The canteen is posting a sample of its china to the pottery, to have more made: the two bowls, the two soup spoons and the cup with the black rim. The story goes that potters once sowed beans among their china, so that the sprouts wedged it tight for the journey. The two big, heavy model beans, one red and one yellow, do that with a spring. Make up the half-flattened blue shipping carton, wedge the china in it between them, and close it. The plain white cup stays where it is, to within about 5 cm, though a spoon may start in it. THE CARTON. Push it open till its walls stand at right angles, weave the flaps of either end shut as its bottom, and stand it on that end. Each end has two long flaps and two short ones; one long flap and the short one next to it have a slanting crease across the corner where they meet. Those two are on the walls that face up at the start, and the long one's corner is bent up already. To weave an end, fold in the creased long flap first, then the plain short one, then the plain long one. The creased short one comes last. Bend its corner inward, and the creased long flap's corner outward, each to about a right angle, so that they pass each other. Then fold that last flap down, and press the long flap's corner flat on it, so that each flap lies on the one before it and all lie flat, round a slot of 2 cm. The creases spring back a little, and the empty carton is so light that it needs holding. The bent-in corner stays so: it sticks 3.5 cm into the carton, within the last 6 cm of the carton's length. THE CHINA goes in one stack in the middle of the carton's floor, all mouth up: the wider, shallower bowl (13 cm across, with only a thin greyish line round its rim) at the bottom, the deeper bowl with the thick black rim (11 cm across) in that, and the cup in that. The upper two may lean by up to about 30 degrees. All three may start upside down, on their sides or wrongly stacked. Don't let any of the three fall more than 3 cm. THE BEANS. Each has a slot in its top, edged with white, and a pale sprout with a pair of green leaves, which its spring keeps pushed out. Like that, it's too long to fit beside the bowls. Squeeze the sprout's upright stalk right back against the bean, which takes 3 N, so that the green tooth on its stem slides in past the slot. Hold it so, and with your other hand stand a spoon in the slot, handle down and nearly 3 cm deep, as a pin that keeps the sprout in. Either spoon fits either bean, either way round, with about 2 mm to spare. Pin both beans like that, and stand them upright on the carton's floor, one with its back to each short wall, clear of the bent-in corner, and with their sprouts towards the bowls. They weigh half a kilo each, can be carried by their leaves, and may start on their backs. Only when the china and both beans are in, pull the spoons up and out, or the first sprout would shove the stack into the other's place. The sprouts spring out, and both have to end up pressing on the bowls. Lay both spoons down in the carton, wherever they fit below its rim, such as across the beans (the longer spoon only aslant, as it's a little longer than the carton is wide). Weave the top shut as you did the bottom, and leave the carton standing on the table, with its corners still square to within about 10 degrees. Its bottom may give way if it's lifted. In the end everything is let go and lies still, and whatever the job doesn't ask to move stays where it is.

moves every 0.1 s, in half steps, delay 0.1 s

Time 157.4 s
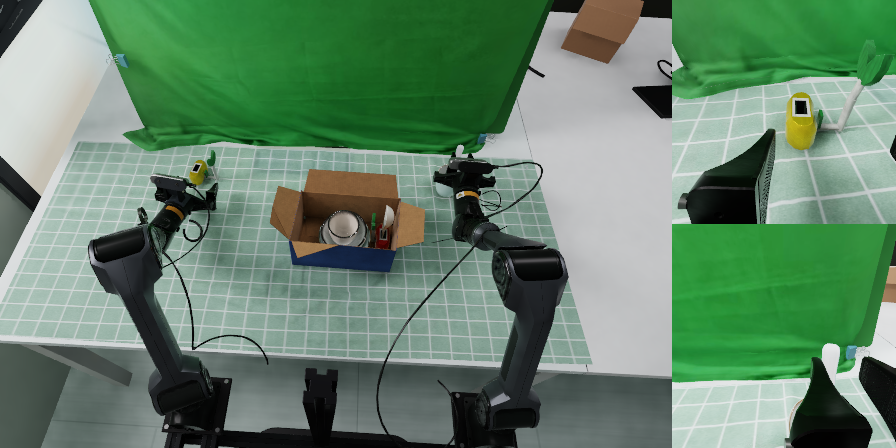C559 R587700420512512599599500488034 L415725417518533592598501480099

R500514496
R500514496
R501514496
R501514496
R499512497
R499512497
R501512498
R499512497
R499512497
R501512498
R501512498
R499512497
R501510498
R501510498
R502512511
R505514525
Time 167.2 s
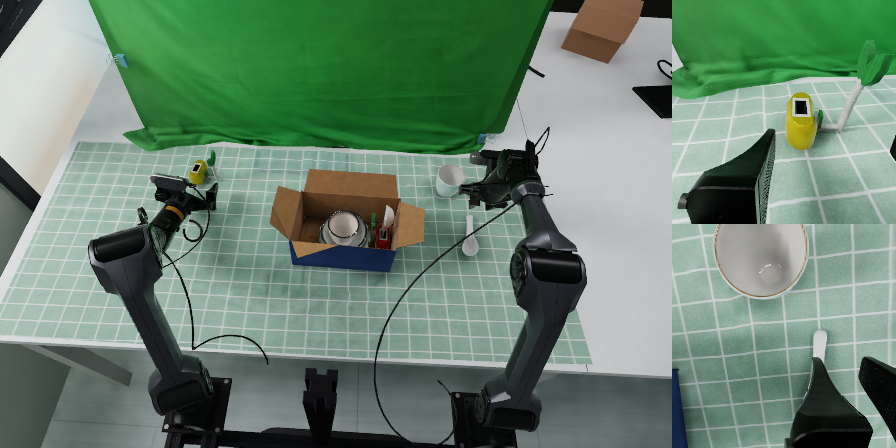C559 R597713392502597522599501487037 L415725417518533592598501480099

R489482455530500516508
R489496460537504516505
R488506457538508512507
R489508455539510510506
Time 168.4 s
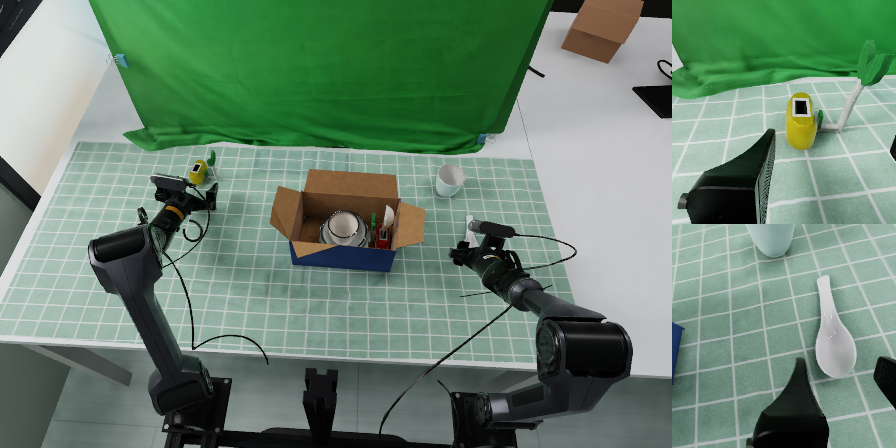C559 R590725364513572568597504477059 L415725417518533592598501480099

R510504502503504492500
R506504500
R503506499
R503506499
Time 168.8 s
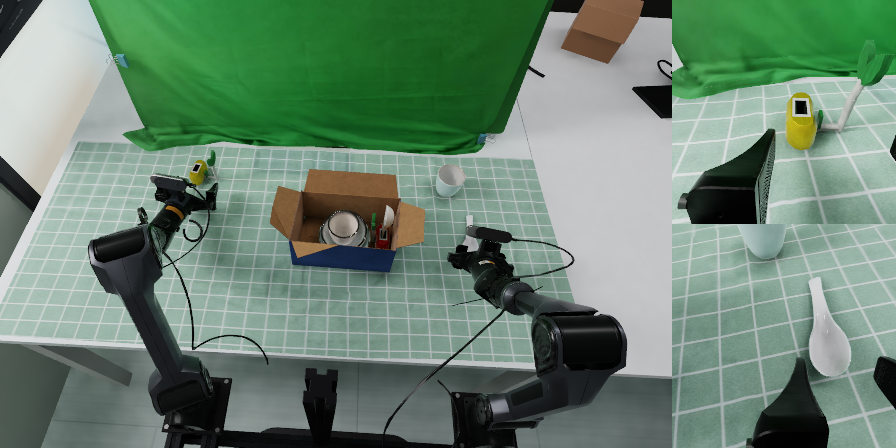C559 R591725365516571569597502476059 L415725417518533592598501480099

R503506499
R503506499
R503506499
R503506499
R503506499
R503506499
R503506499
R505514510 L498506512500504500500
R505522521499498497500 L495510526
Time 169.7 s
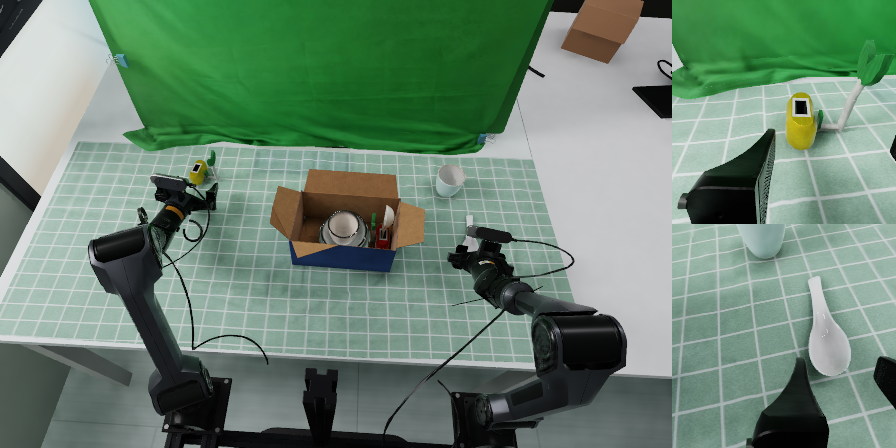C559 R591726365516571568597501476059 L415725418518533593598502480099

R506526530 L498516535
R506522536 L505520538
R510522538 L511524540
R511520538504500500500 L514524542
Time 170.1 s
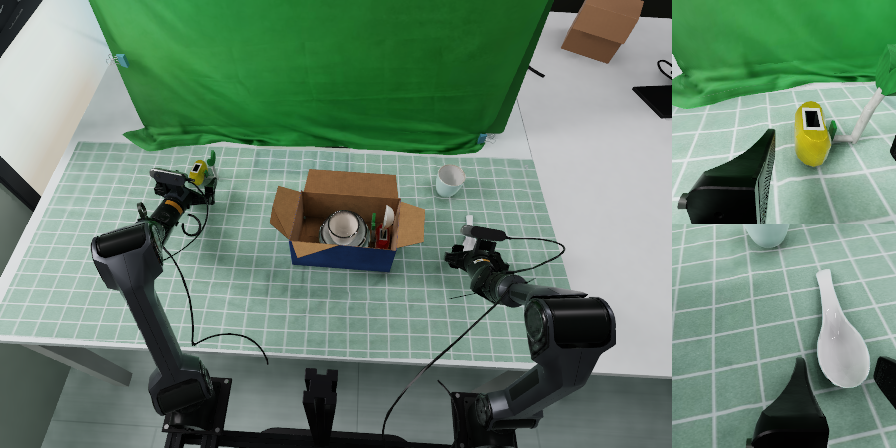C559 R591731369515572568598500478059 L414726424519531593598502479099

R511512528 L516524542
R508504518 L514524543
R507498511 L510520529
R505498508 L505514515
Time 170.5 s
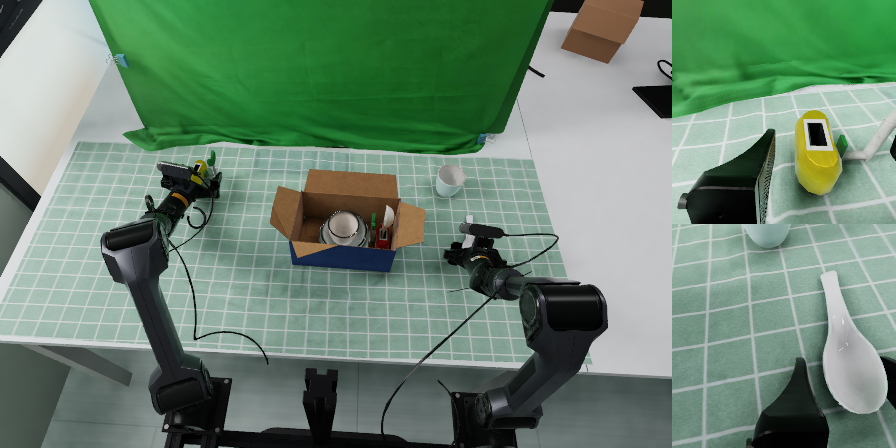C559 R591733371514572568598501479059 L416729431520532593598503478099

R506498507 L503510503
R506498507 L502508501
R506498507 L504508501
R506498507 L504508501
R506498507 L504508501
R506498507 L502508501
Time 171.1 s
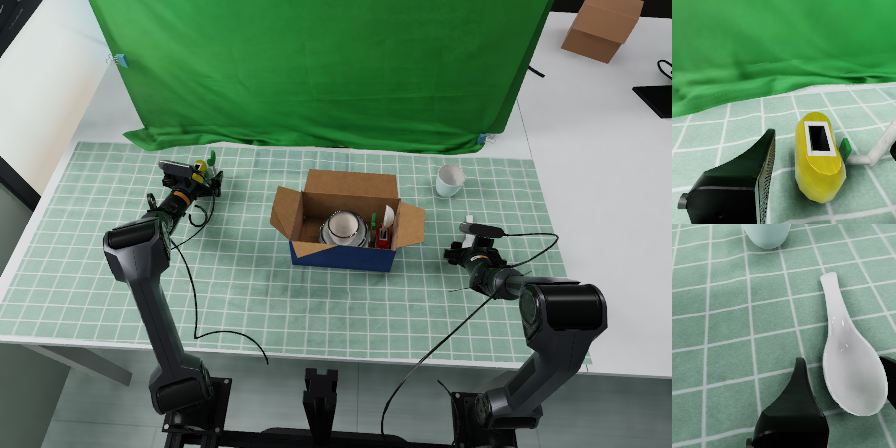C559 R592733372515571569598501478059 L416729431520532593598502478099

R505498504 L504508501
L504508501
L502506501
L502506501
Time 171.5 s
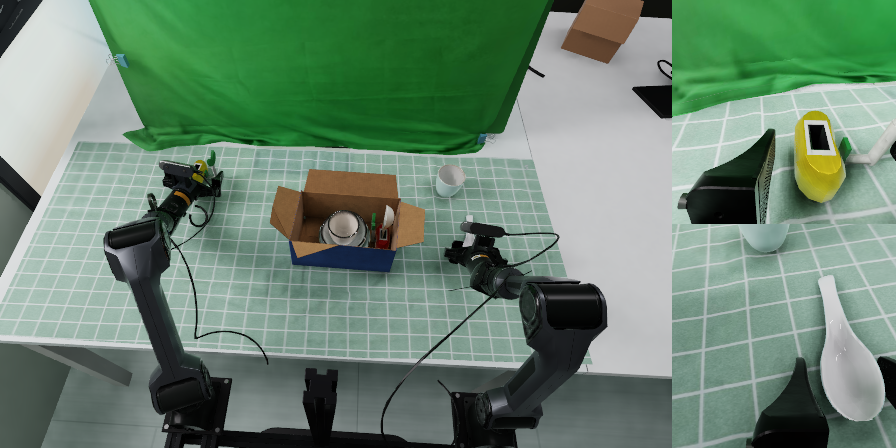C559 R592732372515571569598501478059 L416730431520533592598502479099

L502506501
L502504501
L502504501
L502504501
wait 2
R500500500500500500494 L497502501500502500494
R500500500500500500494 L493502502500502500494
R500500500500500500488 L489500502500500500488
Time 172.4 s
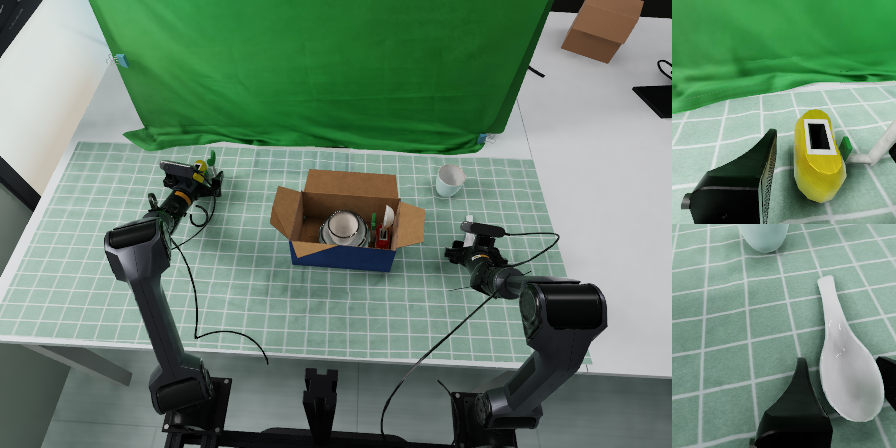C559 R592733372515571569597501478054 L417730432520533592598501479094

R499500502500500500488 L489500502500502500488
R499500502500500500488 L485500501500502500488
R500500500500500500488 L483500500499502502488
R498500499500500500488 L479502499499500502488
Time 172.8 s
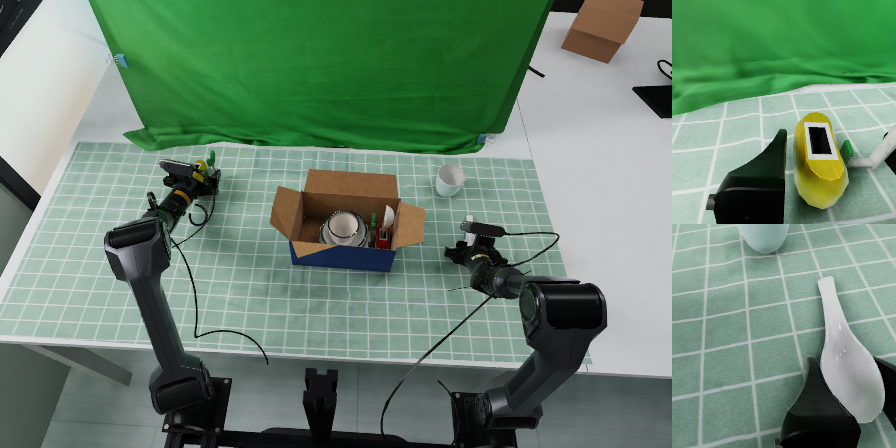C559 R592732372515571569597501478037 L417730432522533592597501477076

R498500499500500500488 L473502498499498502488
R498500499500500500494 L475500499499498502488
R498500499500500500494 L479502499499498502488
R498500499500500500494 L482502496500498500488
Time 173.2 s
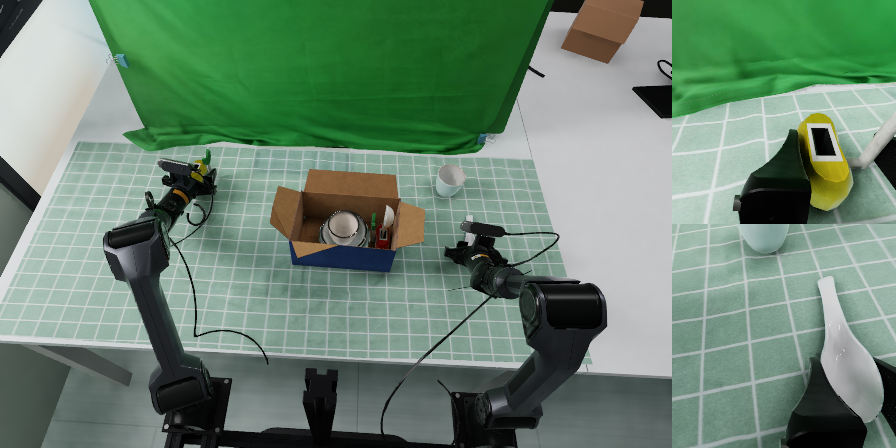C559 R592732372515571569597501478037 L415730433521533592597501477059

R498500499500500500504 L487502495500498500488
L491502497499500502488
L493502495499500502488
L497502497500500500488
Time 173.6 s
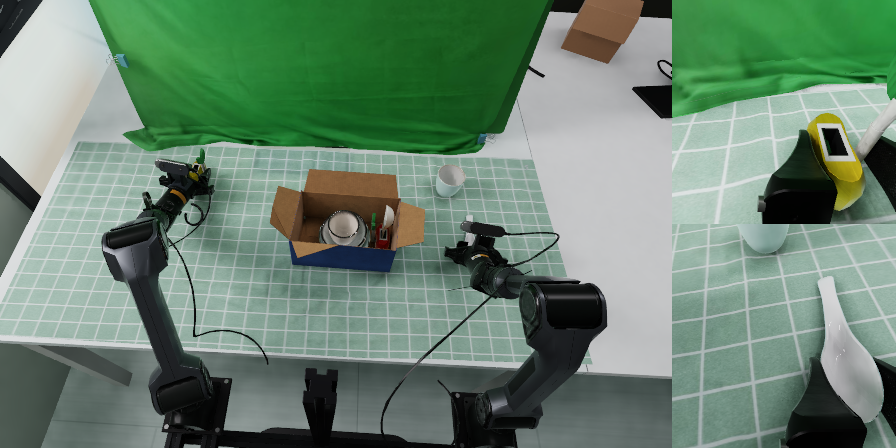C559 R592732372515571569597501478037 L413730433520533592598501478043

L499502497500500500488
L499502497500502500488
L499502497499502502494
L499500497500500500494
